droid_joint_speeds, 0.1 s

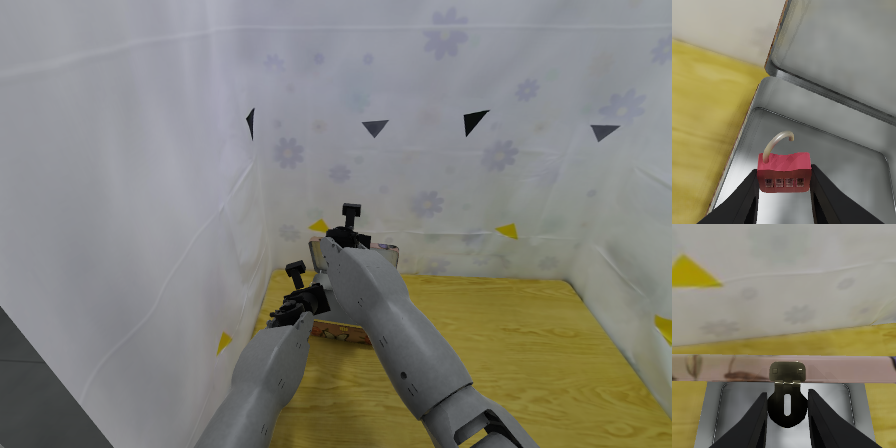R joints -41 6 27 63 -43 -40 -52, 839 20 246, 78 -14 -61, -18 -98 0, 25. L joints 23 10 -20 -75 46 27 -20, 794 118 126, 86 -16 -48, 2 -94 35, 31. Torso joints -280. Base. Camera 152 61 776, 83 0 -55, 0 -100 0

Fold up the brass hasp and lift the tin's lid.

[-0.01, 0.00, 0.00, -0.01, -0.01, 0.00, -0.01, 0.83, 0.29, -0.04, -0.21, 0.42, -0.05, 0.20, 0.15, 0.78, 0.000, 0.000, 0.000, 0.00]
